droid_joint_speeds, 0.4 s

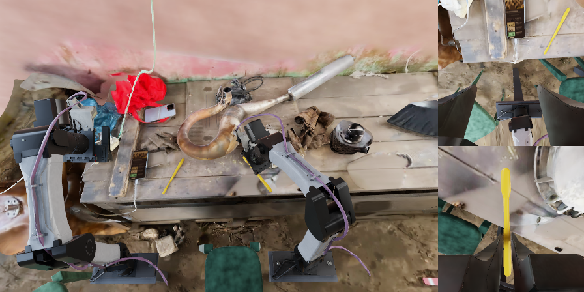R joints 24 100 78 -52 -3 -7, 316 -164 103, 23 16 -96, 53 -85 -1, 11. L joints 10 85 110 -86 6 11, 277 350 314, 48 -1 -88, -3 -100 0, 87. Camera -88 -38 981, 51 1 -86, -1 -100 -2

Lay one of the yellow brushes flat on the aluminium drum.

[-0.47, 0.65, 0.78, -0.14, 0.01, 0.04, 1.00, 0.00, 0.00, 0.00, 0.00, 0.00, 0.00, 0.00]
